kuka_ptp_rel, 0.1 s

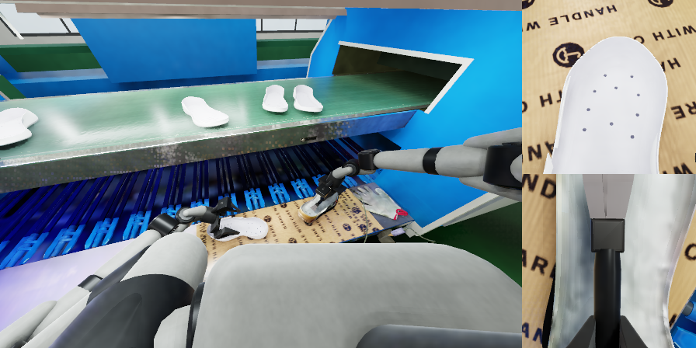R joints -60 47 -82 -73 -10 -25 -55, 444 -224 -313, -16 18 -97, 76 65 -1, 11. L joints 41 68 21 -133 22 -3 -65, 330 154 -302, 5 -84 -54, -100 -6 1, 89. Torso joints 709. Base. Camera 63 61 240, 69 0 -72, 0 -100 0

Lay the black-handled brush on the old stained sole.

R: PTP_REL {A1 0.73, A2 -0.63, A3 0.15, A4 0.68, A5 -0.88, A6 0.00, A7 0.60}
R: GRIP(0.0)
L: GRIP(90.0)
